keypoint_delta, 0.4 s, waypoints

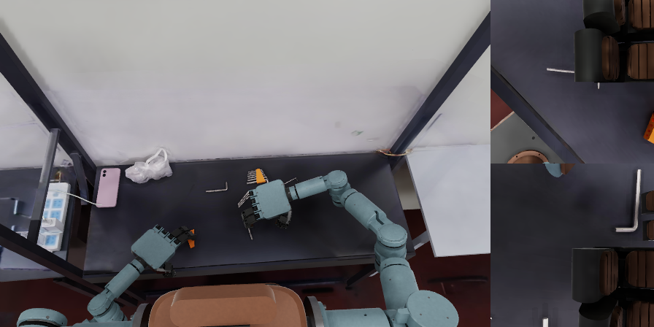R 85 1236 414, 21 98 4, 96 -20 -20, 75, tips -75 -64 115, -93 -150 119, -70 -164 116, -14 -82 62, 6 -92 54. L -220 1259 293, -5 98 -18, 26 18 95, 117, tips -80 58 118, -105 188 105, -82 202 100, -12 83 61, 8 92 53. Camera 1284, 1 89 45, 100 -1 0

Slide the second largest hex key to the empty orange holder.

R502509499496500502504498499m500500500r500500499 L499501501499500495501502504t500500500i500501500m500500500r500500500l500500500
